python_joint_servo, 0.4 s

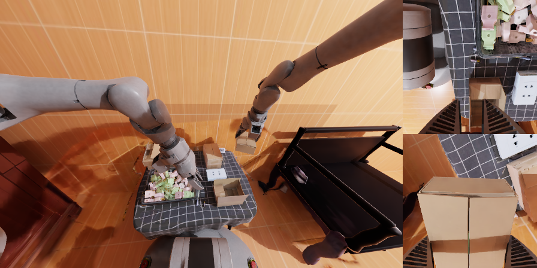R joints 94 -22 -165 -100 3 18 31, 610 -262 254, 40 -11 -91, 28 96 0, 106. L joints -48 60 91 -141 90 -65 8, 331 12 210, 3 -42 -91, 100 10 -1, 31. Base. Camera 40 22 649, 83 -2 -55, 0 -100 4
right.servo_j([1.648, -0.379, -2.884, -1.749, 0.046, 0.311, 0.539])
right.gripper.move(0.106)
left.servo_j([-0.832, 1.042, 1.593, -2.459, 1.572, -1.136, 0.134])
left.gripper.move(0.031)
base.move(0.000, 0.000, 0.000)

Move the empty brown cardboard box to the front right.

right.gripper.move(0.066)
left.servo_j([-0.903, 1.139, 1.622, -2.500, 1.638, -1.141, 0.251])
left.gripper.move(0.032)
base.move(0.000, 0.000, 0.001)
